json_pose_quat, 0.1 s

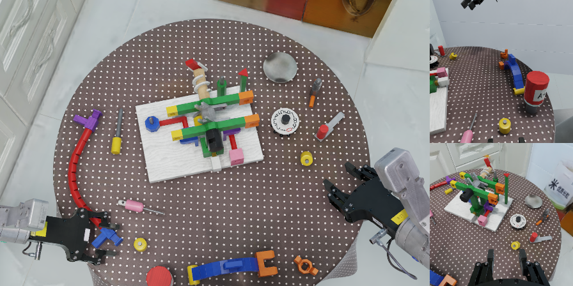R 375 -188 187, 63 56 -54, 66 -75 0, 37. L 284 189 44, -2 -88 -47, -100 2 0, 39. Camera 123 -6 1075, 32 2 -95, 6 -100 0
{"right": {"position": [0.375, -0.188, 0.187], "rotation": [0.170, -0.823, -0.310, -0.446], "gripper": 0.037}, "left": {"position": [0.284, 0.189, 0.044], "rotation": [0.368, 0.599, -0.611, 0.362], "gripper": 0.039}}

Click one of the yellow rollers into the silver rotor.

{"right": {"gripper": 0.038}, "left": {"position": [0.284, 0.170, 0.034], "rotation": [0.369, 0.599, -0.611, 0.362]}}
